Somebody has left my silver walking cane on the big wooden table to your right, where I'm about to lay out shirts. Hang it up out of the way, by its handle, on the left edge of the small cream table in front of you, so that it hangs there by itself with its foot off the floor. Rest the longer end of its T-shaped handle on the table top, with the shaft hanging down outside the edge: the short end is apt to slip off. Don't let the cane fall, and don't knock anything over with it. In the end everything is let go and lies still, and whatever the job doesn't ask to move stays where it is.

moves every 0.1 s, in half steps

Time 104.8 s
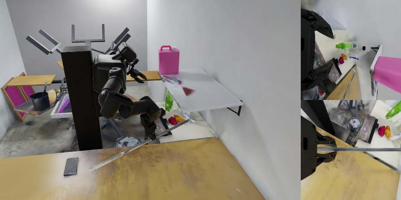C527 R501725549509595528561517422020e450622481 L495686706580554476475494403095e367655692

R491484516504490501490 L508472500499508496500
R494486515502490501490 L508470500499508496500
R493486517502490501490 L510470501499508496500e506490529
R494488515502492501490 L508476502499508498500e507488527
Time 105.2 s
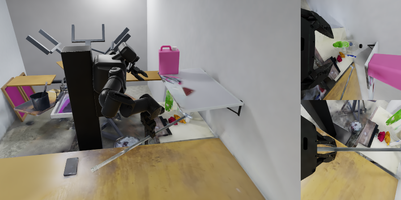C527 R499722552507595531565519427020e451622481 L497680705580552470468494405095e369655697

R494488515502492501490 L506478502501508498500
R491486516502490501490 L506474500501508496500
R491484518504490501490 L507470498499508496500
R493486519503490503490 L507470498499508496500
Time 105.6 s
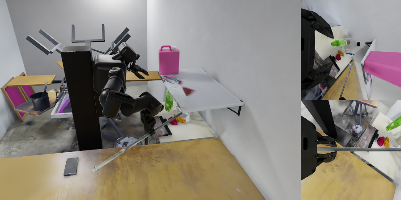C527 R497719555504594533570521432020e452622481 L498675705579550465463494407095e370654701

R493486517502490501490 L506470500501508496500
R493486517502490501490 L506470500499508496500
R493486517504490501490 L508470500499508496500
R493488517504490501490 L508470500501506496500e506486523
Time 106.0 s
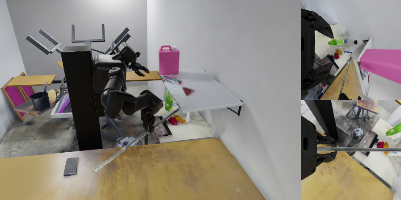C527 R496716559500593536574524437020e454622481 L500669704578547460457495410095e372653705

R494488515502490501490 L507470498501506496500e505486520
R493486517501490502490 L504474499501508496500
R493486519501490502490 L503472497499508496500
R493486517502490501490 L505468497499508496500
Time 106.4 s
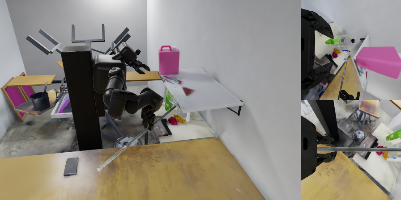C527 R494713563497593537578526442020e458621481 L500664703577545455452496412095e374651708

R491486516504490501490 L504468499502508494500
R491486516504490501490 L506470500502508494500
R493488517502490501490 L505470497499508496500
R496488515502490501490 L505472497499508496500
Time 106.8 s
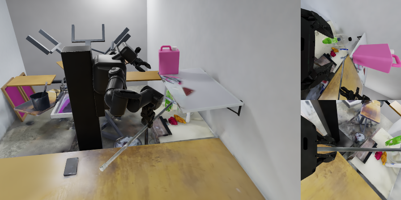C527 R492711566493592539581528448020e460620482 L501658702576543451446497416095e376651712

R493488517501490502490 L504472499501506496495
R493486517501492502490 L503468497502508494495
R493486517504490501490 L503468497502508494500
R496488515504490501490 L505470497501508496500
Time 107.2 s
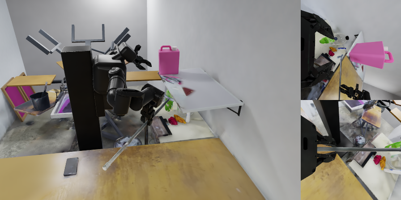C527 R491708570489591541584530455020e464619482 L502652701574541447442499419090e378650715

R493488517501490502490 L503468497501508496500
R493486519501490502490 L503468497501508496500
R495486517502490501490 L503470497501508496500
R496488515504492501490 L503472497501506496500
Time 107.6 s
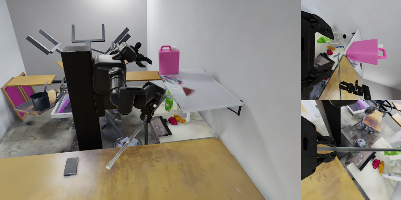C527 R489705573485590542586532461020e469618483 L502646700572540443437501422090e381648718

R493488517503492503490 L503472497500506494500
R494488519503492503490 L501470496502508494500
R496486522503490503490 L501468496501508496500
R496486520503490503490 L501468496501508496500
